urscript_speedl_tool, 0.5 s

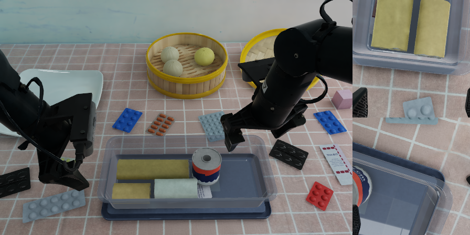R 145 423 351, -8 99 15, 94 2 34, 92. L -159 421 292, 37 93 3, 11 -2 -99, 77. Camera 526, 0 73 69, 100 0 0

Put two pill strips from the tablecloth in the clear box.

speedl(in_tool([0.010, 0.154, 0.079, -0.12, -0.22, 1.35]), a=5) # right
rq_move(16) # right
speedl(in_tool([-0.252, -0.066, 0.020, 0.06, -0.57, -0.40]), a=5) # left
rq_move(56) # left
